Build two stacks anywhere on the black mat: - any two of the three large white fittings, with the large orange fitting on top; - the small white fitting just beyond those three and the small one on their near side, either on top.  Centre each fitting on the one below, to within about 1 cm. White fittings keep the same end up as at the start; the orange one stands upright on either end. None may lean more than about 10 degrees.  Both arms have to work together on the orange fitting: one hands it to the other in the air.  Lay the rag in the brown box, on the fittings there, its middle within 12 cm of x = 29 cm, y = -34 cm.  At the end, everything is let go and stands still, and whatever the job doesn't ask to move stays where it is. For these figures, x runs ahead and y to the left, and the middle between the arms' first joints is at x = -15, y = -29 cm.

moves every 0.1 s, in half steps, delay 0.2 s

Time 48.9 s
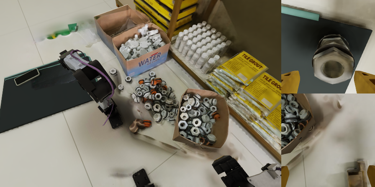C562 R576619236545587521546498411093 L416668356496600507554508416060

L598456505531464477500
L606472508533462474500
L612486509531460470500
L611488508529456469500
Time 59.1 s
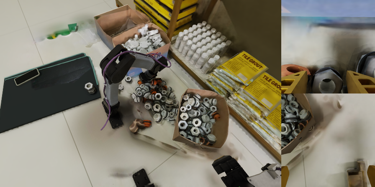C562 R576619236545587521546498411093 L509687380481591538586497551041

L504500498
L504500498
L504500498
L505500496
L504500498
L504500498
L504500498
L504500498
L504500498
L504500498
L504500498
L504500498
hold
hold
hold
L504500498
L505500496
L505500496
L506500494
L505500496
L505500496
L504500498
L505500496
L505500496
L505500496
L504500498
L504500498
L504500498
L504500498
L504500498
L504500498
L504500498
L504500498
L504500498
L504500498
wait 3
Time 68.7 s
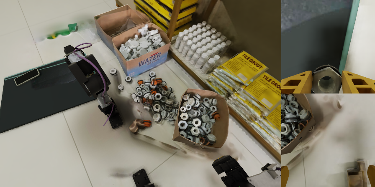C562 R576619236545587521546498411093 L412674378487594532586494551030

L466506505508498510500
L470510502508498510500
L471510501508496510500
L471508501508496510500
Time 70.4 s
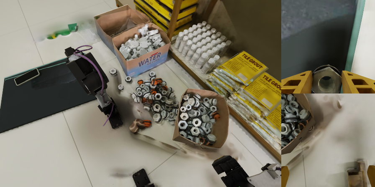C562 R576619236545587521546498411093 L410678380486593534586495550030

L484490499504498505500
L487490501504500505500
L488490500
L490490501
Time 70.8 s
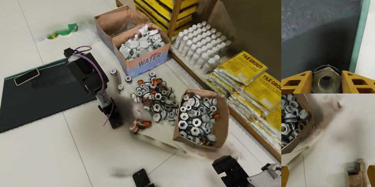C562 R576619236545587521546498411093 L408678380484592535586495551030

L490490501
L490490501
L490490501
L492490502
L492490502
L492490502
L492490502
L492490502
L493496503515500510500
L493500503525500516500
L493502503536500522500
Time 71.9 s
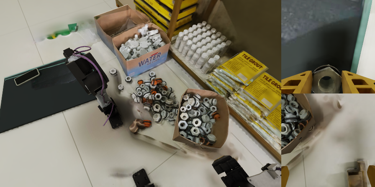C562 R576619236545587521546498411093 L408678379484592535586496551030

L486488515544500528500
L482484522541502526500
L481488523533502523500
L483490520523502517500
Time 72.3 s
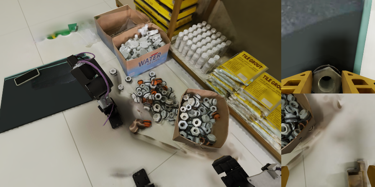C562 R576619236545587521546498411093 L409682377478586547586495551030

L488496511514500511500
L492502505507500507500
L494502501505500503500
L497502498
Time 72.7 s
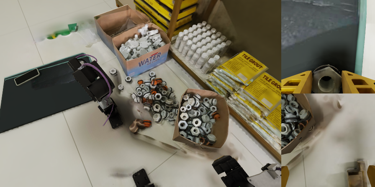C562 R576619236545587521546498411093 L408682380472578556587495549030

L498502496
L498502496
L498504496
L498502496
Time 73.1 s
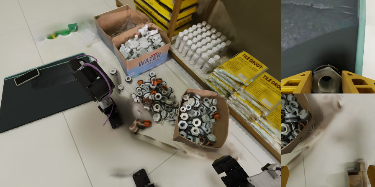C562 R576619236545587521546498411093 L408682380472577557587495549030

L498502496
L498502496
L498502496
L498502496
L498502496
L498502496
L499502497
L499502497
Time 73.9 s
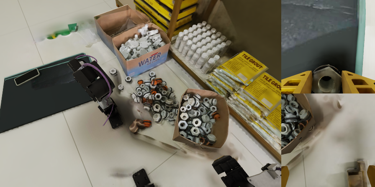C562 R576619236545587521546498411093 L407682380472577558587495549030

L499502497
L499502497
L499502497
L499502497
L499502497
hold
L499502497
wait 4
L499504502489498495500
L498504503479498489500
L496506507469498485500
L498508503464498482500
L506510502467500481500
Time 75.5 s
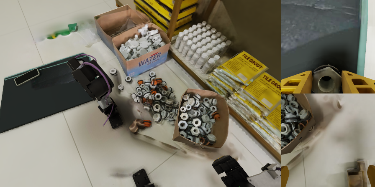C562 R576619236545587521546498411093 L406682381473579555587495550030

L511510497471500482500
L512506496480500487518
L513506494486500489518
L514502497491502492511
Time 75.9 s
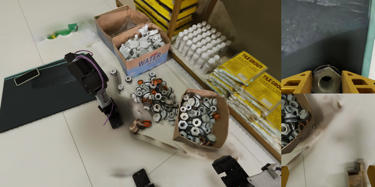C562 R576619236545587521546498411093 L404683382477587544586497551033

L510494506496502495500
L504490512
L503488514
L506460509
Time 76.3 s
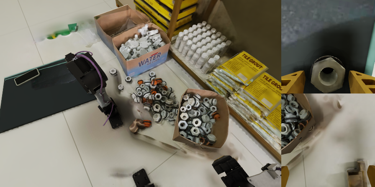C562 R576619236545587521546498411093 L405685379480590538586497552047

L510432504
L536406492499498494500
L561386482497494493500
L585410473492494490500
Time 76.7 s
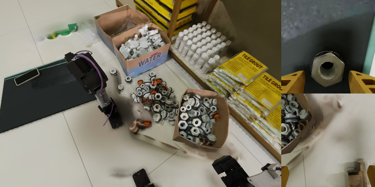C562 R576619236545587521546498411093 L406682378481591536585497552047

L600444466488494485500
L601472460483494482500
L571482467485494486500
L569486465487496487500
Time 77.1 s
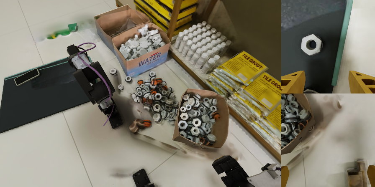C562 R576619236545587521546498411093 L417670376482592535586497551047

L576486465488498490500
L593486464488504490500
L571488469489502491500
L568494463486502491500
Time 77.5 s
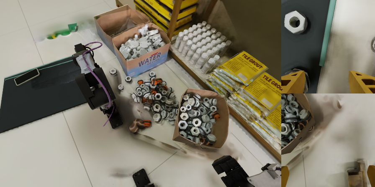C562 R576619236545587521546498411093 L428668373486594530587497550047

L577498461484504492500
L592496459484510492500
L568496463486506491500
L563500464485506493500
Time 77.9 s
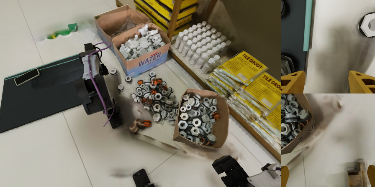C562 R576619236545587521546498411093 L439668370491596526590497544047

L572506465482512495500
L588510466482520495500
L587520467481520497500
L570530471481512497500
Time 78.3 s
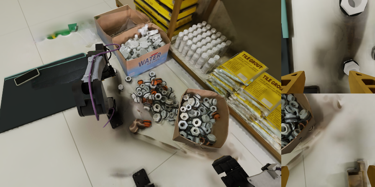C562 R576619236545587521546498411093 L450669367495598522594497535047

L556534474481508500500
L543528480486506500500
L529526492493502500500
L517524499
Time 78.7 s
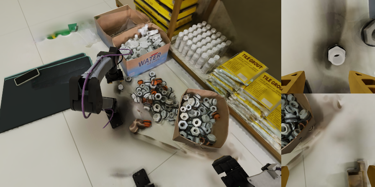C562 R576619236545587521546498411093 L462674363498599513597499523047

L510524504
L508518505
L509514508
L509514508
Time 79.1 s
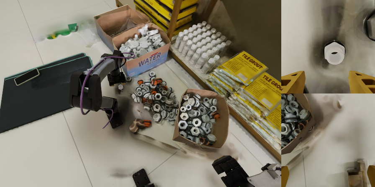C562 R576619236545587521546498411093 L463678361498600509597500522047

L510514506
L510514506503500499500
L510508506
L508502505
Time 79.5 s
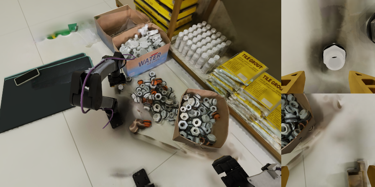C562 R576619236545587521546498411093 L464681362498600509597500522047

L508498505
L508498503
L507498500
L507498500
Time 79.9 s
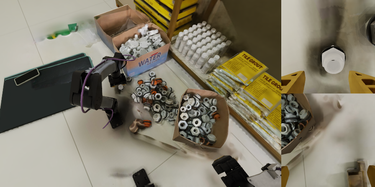C562 R576619236545587521546498411093 L464682362498599511598500522047

L507496500
L506496502
L506496502
L506496502
L506496502
L506496502
L506496502
L506496502
L503496502
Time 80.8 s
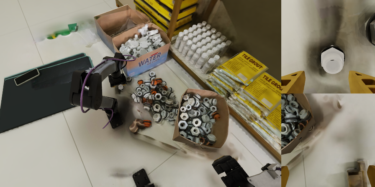C562 R576619236545587521546498411093 L464682362498599511598500522047

L502496504
L502496504
L502496504
L502496504
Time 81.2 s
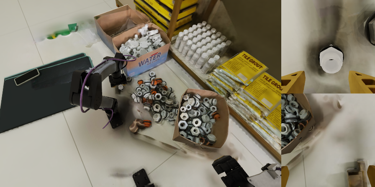C562 R576619236545587521546498411093 L465683362498599510597500522047

L501496503
L501496503
L502496504
L501496506
L501496506
L501496506
L501494506
L500494504
L506508506511500502500
L510520506519498503500
L508532505521496504500
L504530509519494503500
L501524517516494501500
L502520520513496499500
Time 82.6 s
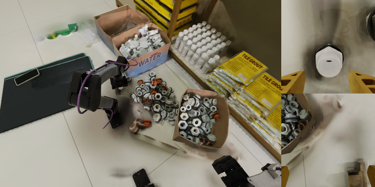C562 R576619236545587521546498411093 L466687361496599514598501522047

L500516514510498499500
L499516509
L498512506503498499495
L500508504502498501495
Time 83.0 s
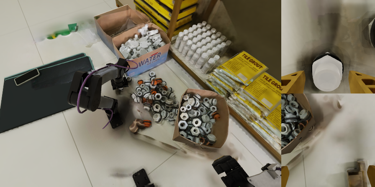C562 R576619236545587521546498411093 L466690362495598519597500523047

L499506502502498501490
L499502502502500501490
L498502499503500499490
L498502499500500500490
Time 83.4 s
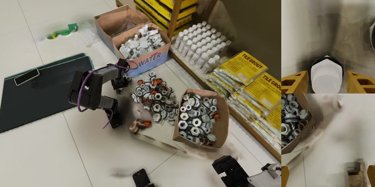C562 R576619236545587521546498411093 L466691363495598520597500524037

L498502499500500500490
L498502499500500500490
L498502499500500500495
L498502499500500500495
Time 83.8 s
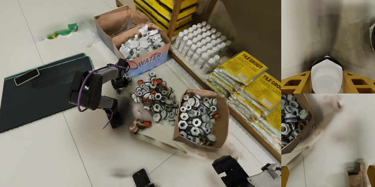C562 R576619236545587521546498411093 L466691363495598520597500524030

L495480497500500500495
L493460496500500500505
L481424497
L464392501
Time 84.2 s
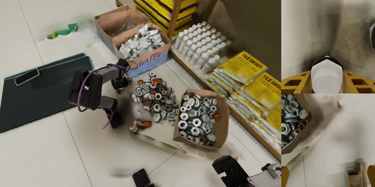C562 R576619236545587521546498411093 L466690363495598520597500524030

L441400503500504500500
L429426496493508500500
L426450489488512500500
L455466488489516498500
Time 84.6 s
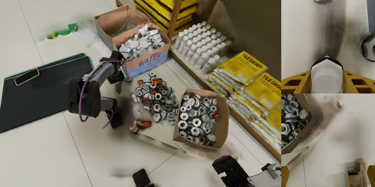C562 R576619236545587521546498411093 L459677367494596526596499528030

L457472501492518497500
L450478509493518496500
L430474517494512494500
L451476514499514494500
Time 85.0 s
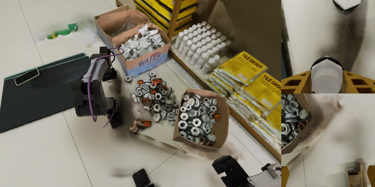C562 R576619236545587521546498411093 L448672367492597522596502528030

L455474519500518496500
L449476520502518494500
L431472527502514494500
L451476521502512494500
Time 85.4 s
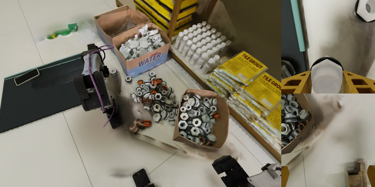C562 R576619236545587521546498411093 L437671370492598520596502527030

L453476522503514495500
L449474525503514495500
L430472529502510494500
L450476523502510494500
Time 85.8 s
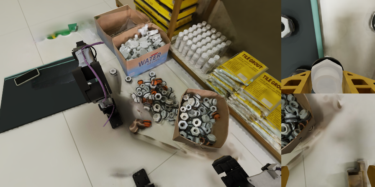C562 R576619236545587521546498411093 L427669373492598519597503525030

L452484520503512492500
L456490517503512492500
L448492519503510492500
L454492521503508492500
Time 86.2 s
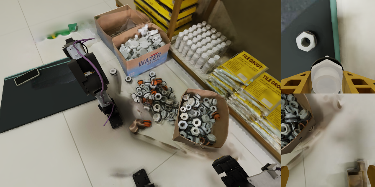C562 R576619236545587521546498411093 L416667377492598519597503524030

L474490515504508493500
L489500510504508493500
L498508506504508493500
L497514508504506493500
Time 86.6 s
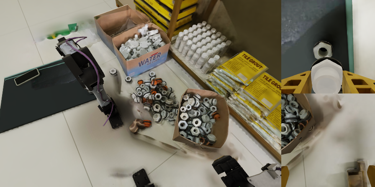C562 R576619236545587521546498411093 L408667379493598518597503523030

L498518506504504493500
L498520506506504494500
L498522506506502494500
L498522506506502494500
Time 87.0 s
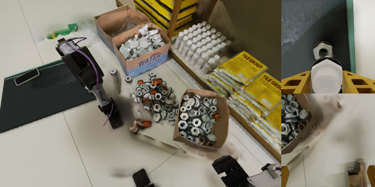C562 R576619236545587521546498411093 L407669379494598518598502521030

L497522508506502494500
L497516508506504494500
L500510507506504494500
L500506507505504496500
